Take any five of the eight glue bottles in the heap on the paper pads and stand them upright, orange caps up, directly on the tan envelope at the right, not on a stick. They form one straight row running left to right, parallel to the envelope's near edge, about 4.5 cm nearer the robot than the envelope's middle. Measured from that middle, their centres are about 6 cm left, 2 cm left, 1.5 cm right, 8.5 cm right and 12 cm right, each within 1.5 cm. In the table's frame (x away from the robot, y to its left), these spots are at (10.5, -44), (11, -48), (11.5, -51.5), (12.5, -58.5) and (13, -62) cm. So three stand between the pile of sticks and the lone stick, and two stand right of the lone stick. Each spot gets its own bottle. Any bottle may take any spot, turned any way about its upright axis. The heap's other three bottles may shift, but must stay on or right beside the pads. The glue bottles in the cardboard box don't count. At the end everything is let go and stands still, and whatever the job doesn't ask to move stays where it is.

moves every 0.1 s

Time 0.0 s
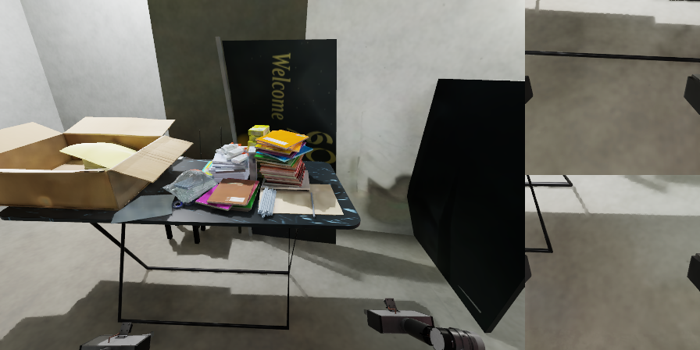C525 R597696396496568573600504502082e607658253 L397703380501566576600499500082e391661235 E500524

R504488499499502500479 B500500498
R510478496497505500478
R515463496497507499492
R517456496497509499500
R518451496497510500500
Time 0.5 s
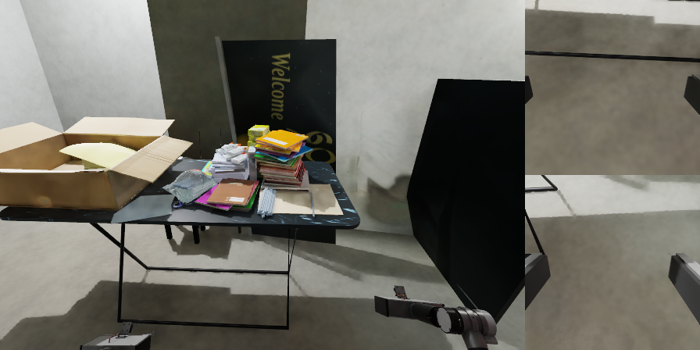C525 R603679394505572569599503490062e605657258 L397703380501566575600499500082e391661235 E500524

R518449496496509500500
R519448496496509499500
R518448496496510499500
R518448496497510500500
R519446497497510500500
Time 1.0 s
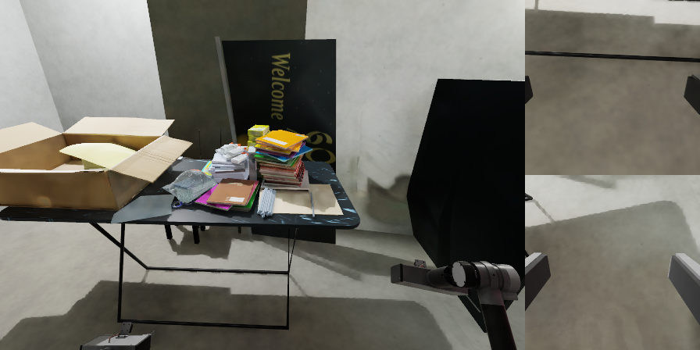C525 R612653390517577561596501472062e603651275 L397703380501566575600499500082e391661235 E500524

R519448496496510499500
R518447497496510499500
R518447497497510499500
R519447496497509500500
R519447496496509500500
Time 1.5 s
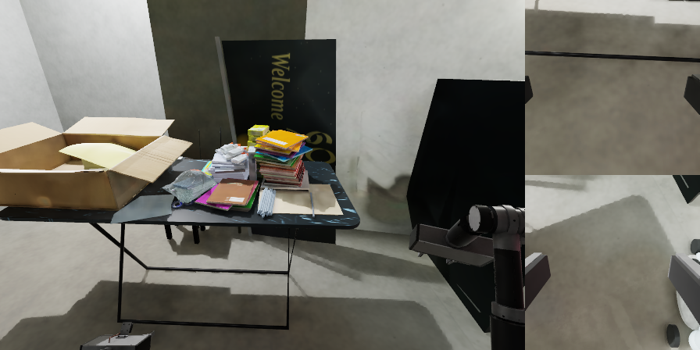C525 R621626387528581551590497456062e604636296 L397703380501566575600499500082e391661235 E500524

R519447496496510499500
R519447496496510499500
R519447495496510499500
R519447495497510499500
R519447495497510500500
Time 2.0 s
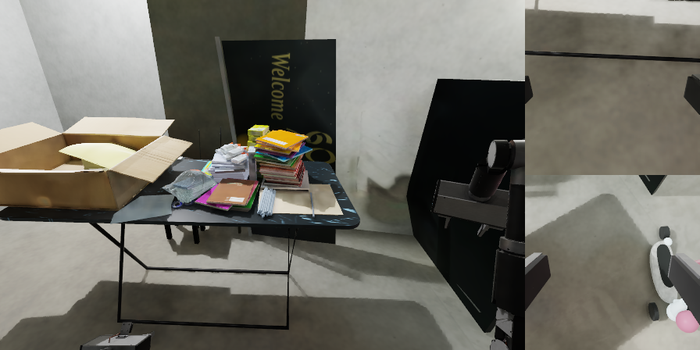C525 R631599384537585539580492441062e607615315 L397703380501566575600499500082e391660235 E500524

R519447495496510500500
R519447495496510499500
R519451493500509497500
R505471498498505501500
R508473496500504499500e477472501
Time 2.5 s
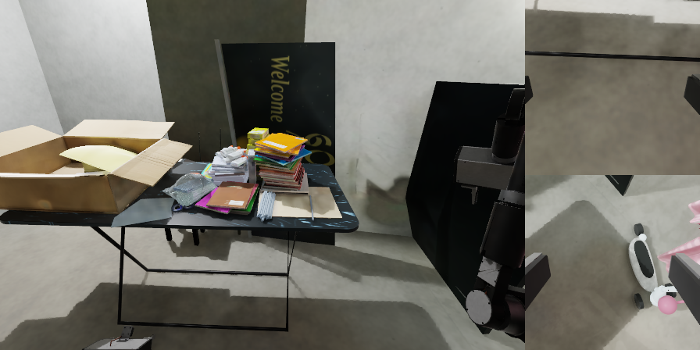C525 R637579382544585530570488429062e596596325 L394706382501566576600499500082e388658236 E500524

R505479497498503500500
R502488500495503503500 L500503499
R508478497498505500500 L500505500
R508478497498504500500 L500507500
R504488499496502502500 L500508499
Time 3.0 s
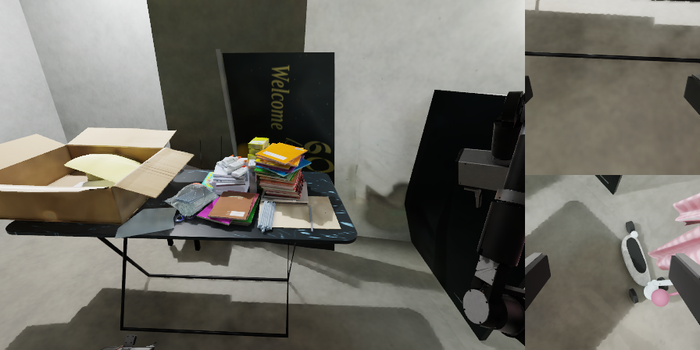C525 R644584381545586524565486426062e599599325 L399719383501566575600499499082e394661238 E500524

R509478496499504499500 L501508499
R508479496499505499500 L501509499
R503489500496503502500 L500508499
R509478496499504499500 L500508500
R509478496499504499500 L501509499
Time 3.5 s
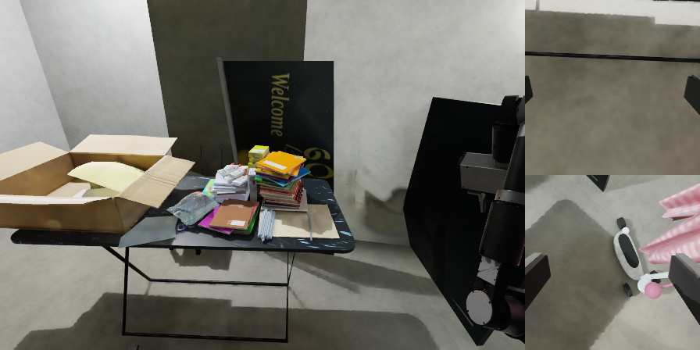C525 R648583379547586518561484422062e601597324 L399727382501566575600499500082e398659238 E500524

R504489500496503502500 L501508499
R508479496499504499500 L501509499
R508478496499504499500 L501508499
R503488500497503502500 L501508499
R508479496499503499500 L501508499
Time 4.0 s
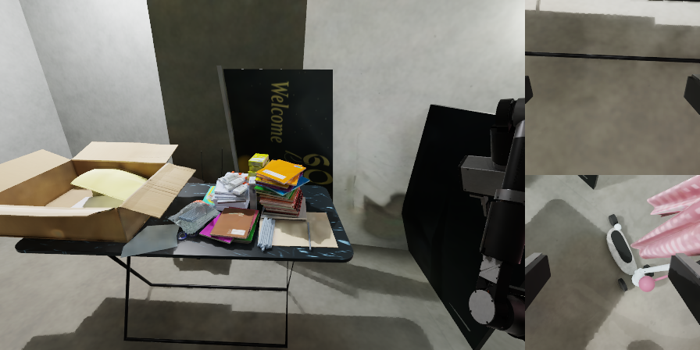C526 R648590377547587513556482419062e600601323 L397741381501566575600499499082e397663240 E500524

R508479496498504499500 L501509499
R504489499497503502500 L501508499
R508479496499503499500 L502507499
R508479496498504499500 L501508499
R504489500497503502500 L502507499
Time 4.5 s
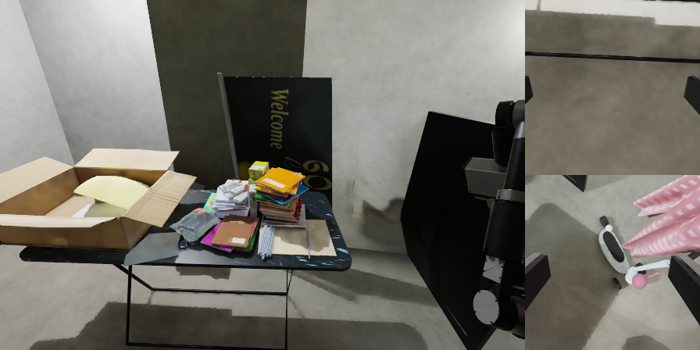C524 R652587378548587508551479416062e603595325 L397748384501566575600499500082e402657248 E500524

R506484498498503501500 L502508499
R506485497498503500500 L503508499
R508481496498504499500 L503506500
R506485498497504500500 L503508499
R503491499498502501500 L504507499
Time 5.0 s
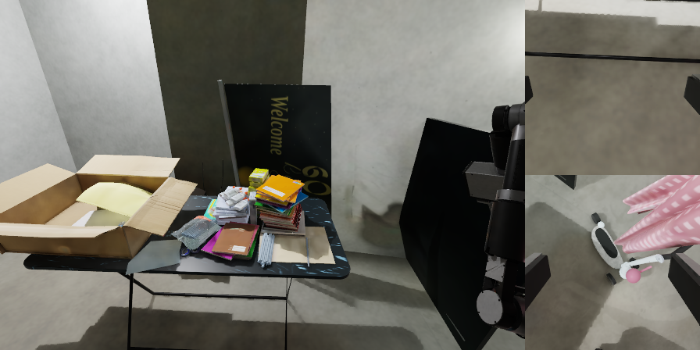C525 R655599373549587503546477415062e604605321 L397768380501566575600499500082e407665251 E500524

R502494499 L506506499
R502497499 L505509498
L503508499
L503506499
L502503499
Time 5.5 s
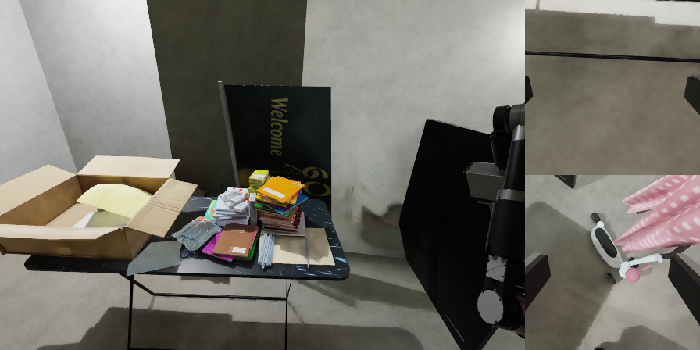C525 R655600373548588502546477414062e605605321 L398770379501566575600499500082e408665254 E500524

L501502500
hold
hold
hold
B505502504
B509504508
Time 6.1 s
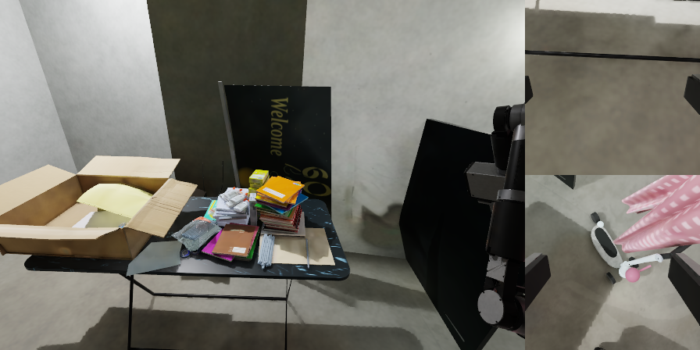C525 R655600373548588502546477414062e604605321 L398771379501566575600499500082e408664255 E500524

B514506511
B517507513
B518508514
B518508515
B518508515
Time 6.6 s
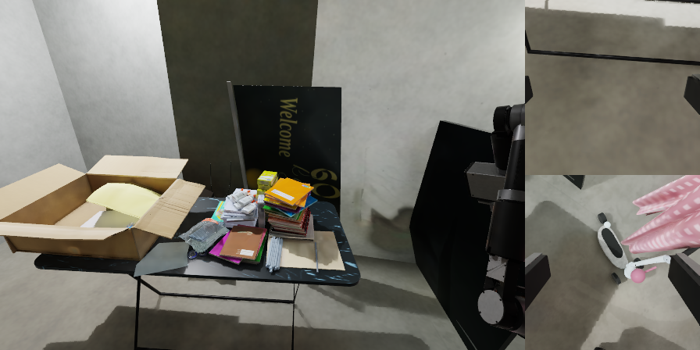C525 R656595375548588502546477414062e605601323 L398767382501566575600499500082e409660257 E500524

B518508515
B518508514
B518509514
B518509514
B518509514
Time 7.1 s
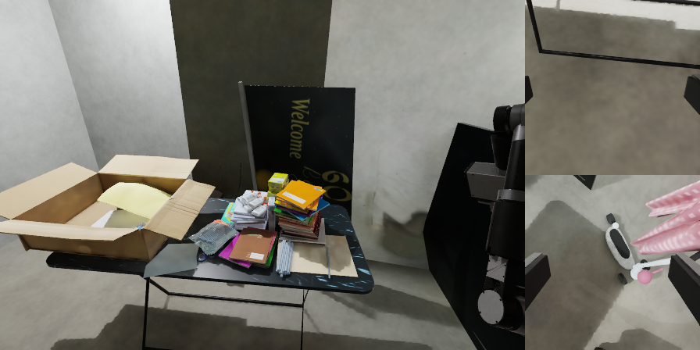C524 R655591378548588503547477415062e605597326 L397762381500566575600499501082e410656257 E500524

B518508515
B518508515
B518508515
B518508515
B519508514
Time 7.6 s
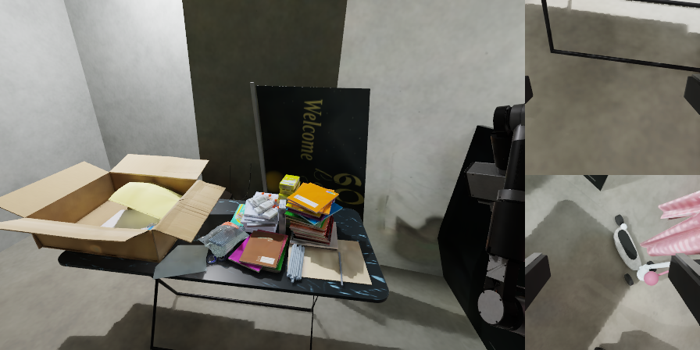C525 R656593378548588503547477415062e606599326 L399765382500566575600499501082e411658257 E500524

B519508514
B519508514
B518508515
B518508515
B518508515
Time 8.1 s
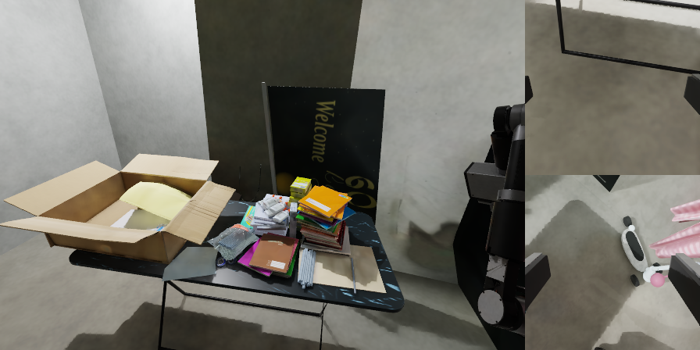C525 R656593377548588503547477415062e606599325 L398764381501566575600499500082e410658257 E500524

B518508515
B518508514
B518509514
B518509514
B518508515
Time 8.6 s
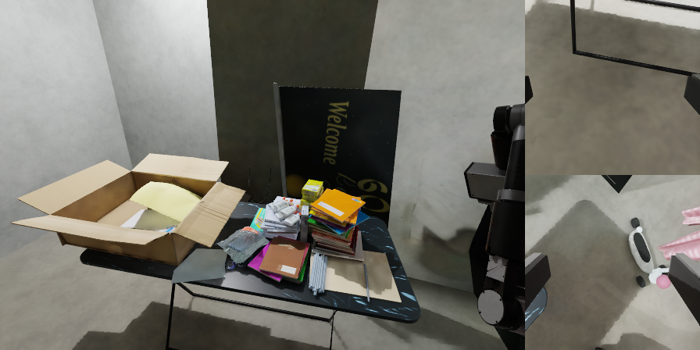C525 R656589381548588503547477415062e606595328 L398761384500566575600499501082e410654260 E500524

B519508515
B519508515
B519508515
B518508514
B518508514
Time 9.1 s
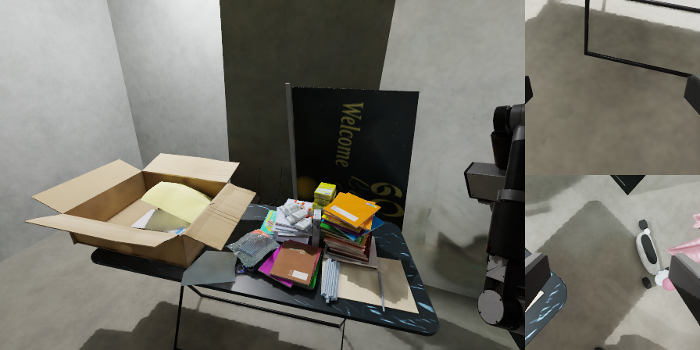C524 R653591377548588503547477415062e602597325 L395763382501566575600499500082e407656257 E500524

B518508514
B518508515
B518508515
B518508515
B518508515
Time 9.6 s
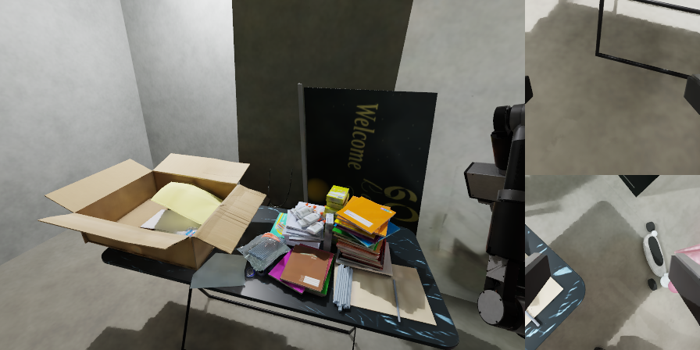C525 R656593377548588503547477415062e606599325 L399765381500566575600499501082e411658256 E500524

B519508514
B519508514
B519508514
B518508515
B518508515
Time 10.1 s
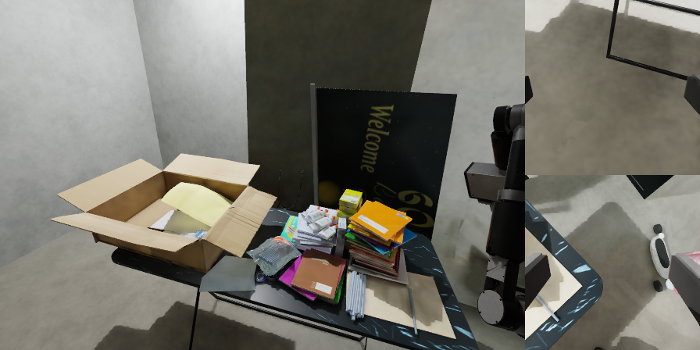C524 R654592377548588503547477415062e604598325 L397764382501566575600499500082e408657258 E500524

B518508515
B518508515
B518508514
B518508514
B519508514
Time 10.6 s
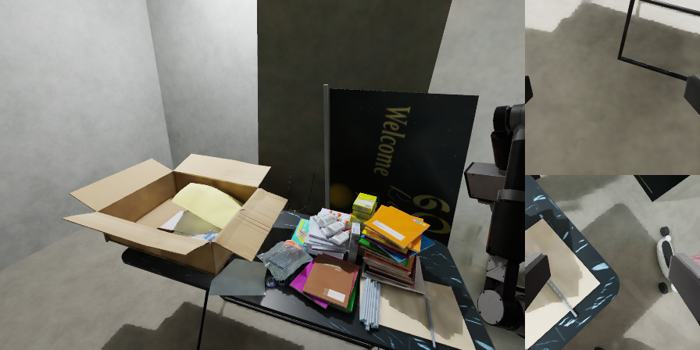C525 R650593375548588502546477415062e600599323 L393765381501566575600499500082e404658256 E500524

B519508515
B519508515
B519508515
B518508515
B518508515
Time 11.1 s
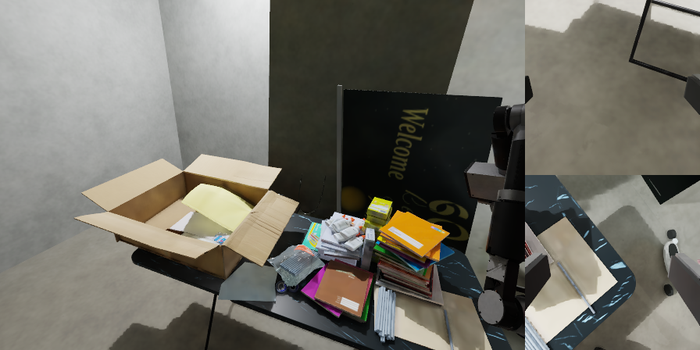C525 R656592378548588503547477415062e606598326 L398764382500566575600499501082e410657257 E500524

B518508515
B518508514
B518508514
B518508514
B519508514
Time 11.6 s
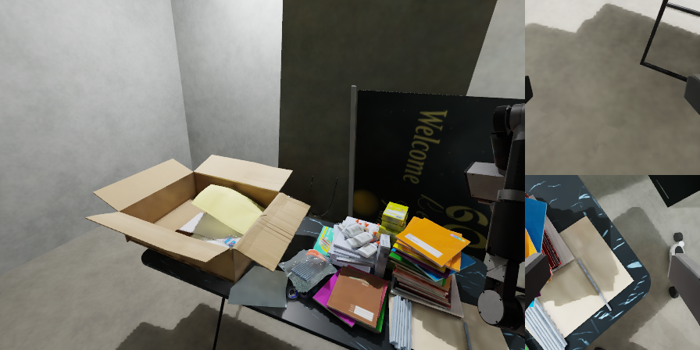C525 R656590380548588503547477415062e606596328 L399761385501566575600499500082e410655261 E500524

B519508515
B519508515
B519508515
B518508515
B518508514
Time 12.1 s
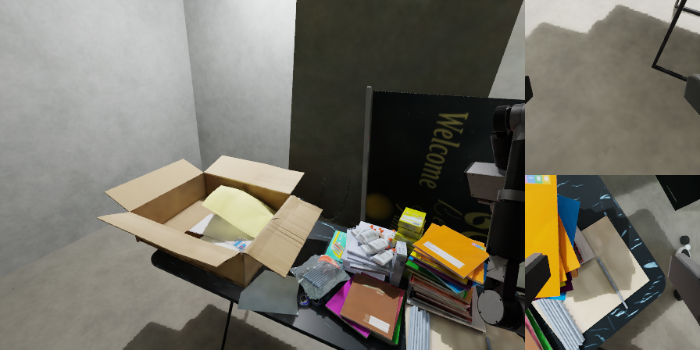C524 R656592377548588503547477415061e605597324 L398763381501566575600499500082e409657257 E500524

B518507514
B518507514
B519507515
B519508515
B519508515
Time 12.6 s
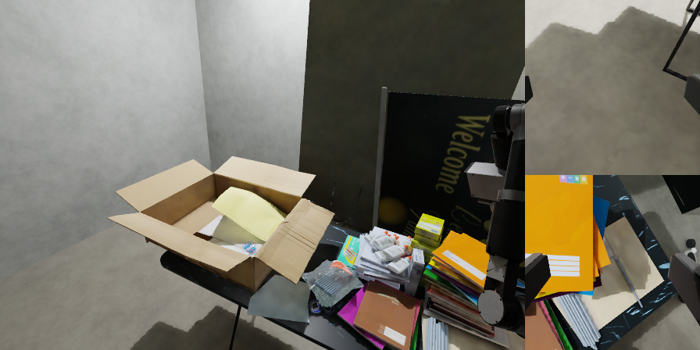C525 R655594379548588503547477415061e605600326 L397765383500566575600499501082e409659258 E500524

B519508515
B518508515
B518508515
B518508514
B518508514
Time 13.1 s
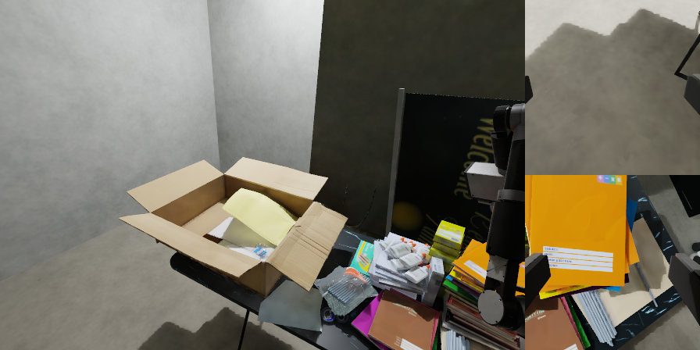C524 R656592380548588503548477415061e606597328 L398763383500566575600499501082e411656259 E500524

B519508514
B519507515
B519507515
B519507515
B518508515
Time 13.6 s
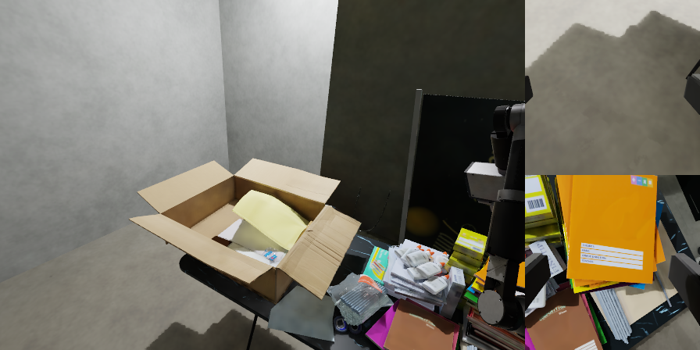C525 R656591373548588502546477414061e605597322 L398763382502566575600499499082e408656257 E500524

B518508514
B518508514
B518508514
B519507515
B519507515
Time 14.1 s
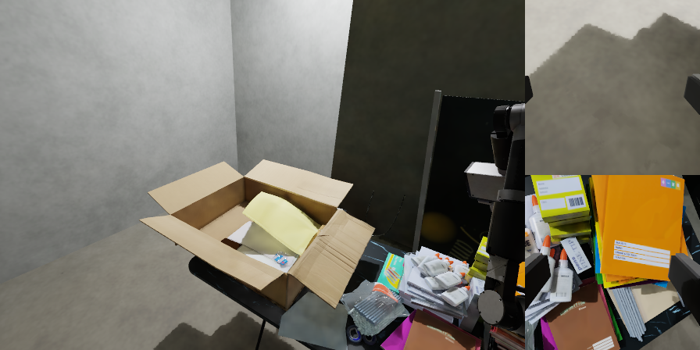C524 R657590380548588503548477415061e607596327 L399762381500566575600499501082e412655257 E500524

B519507515
B519508515
B518508515
B518508514
B518508514
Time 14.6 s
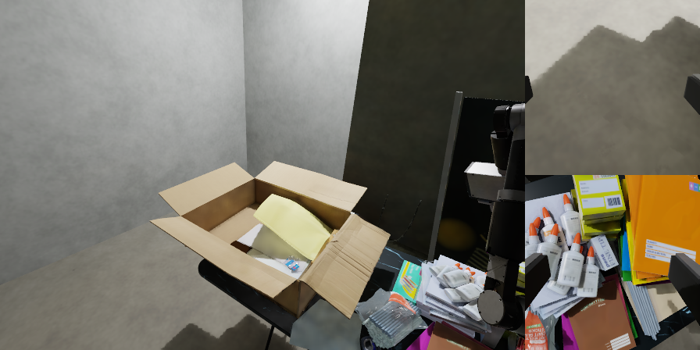C525 R655590378548588503547477415061e605596326 L397761383501566575600499500082e409655258 E500524

B518507514
B519507515
B519507515
B519508515
B519508515
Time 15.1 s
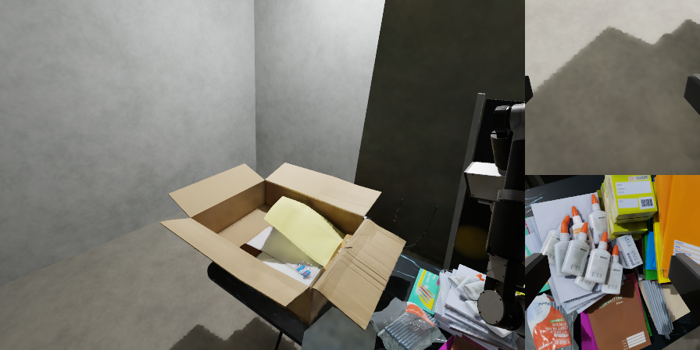C525 R657594380548588502546477415061e606600327 L399766385501566575600499500082e410659261 E500524

B514506511
B509503506
B505501503
hold
hold
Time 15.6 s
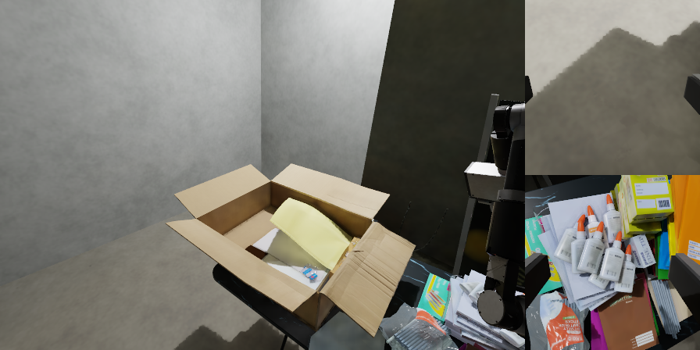C524 R655594376548588502546477415061e604600324 L397765382501566575600499500082e408659258 E496526

hold
E172584
E172584
E215541
E285507
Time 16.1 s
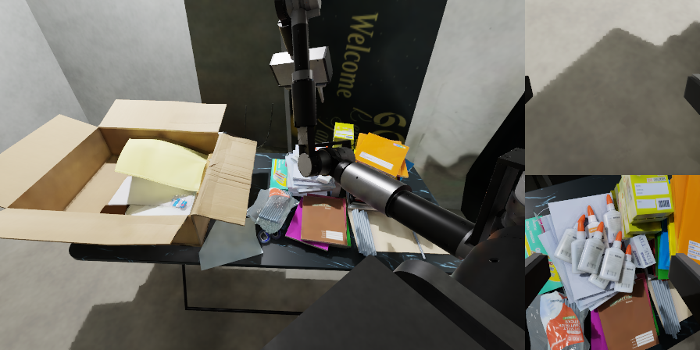C541 R538587440537588531588477460061e529592368 L329758290455566561580499560082e412652197 E460541

E356501
E428500
E481500
hold
hold
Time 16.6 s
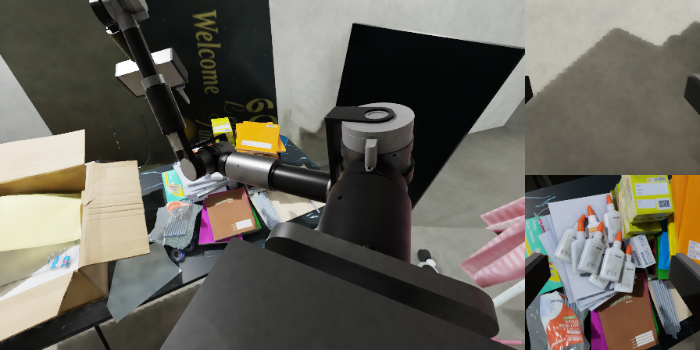C542 R434590431518588545597477506061e461596364 L320761200432566533542499591082e438655157 E434541

R501510506498502501500e503502503
R503537520492506503500e509507509
R508567532486512506500e517512516
R513588535481516509500e523516521
R515591529480518510500e526516522
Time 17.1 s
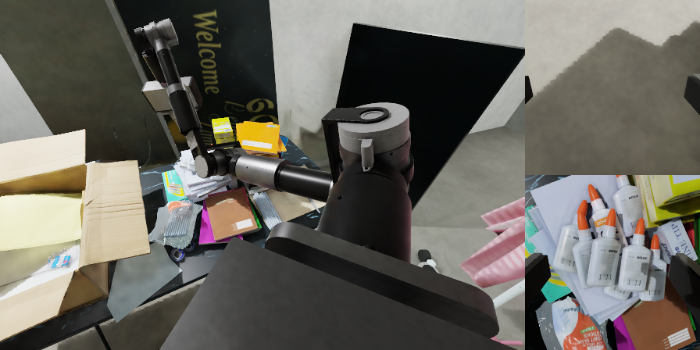C542 R436615442515596525599486494061e466600369 L320761200432566533542499591082e438655157 E434541

R514578519483517509500e524514519
R510550510489511506500e516509512
R505519503496505502500e507504505
R501503500
hold
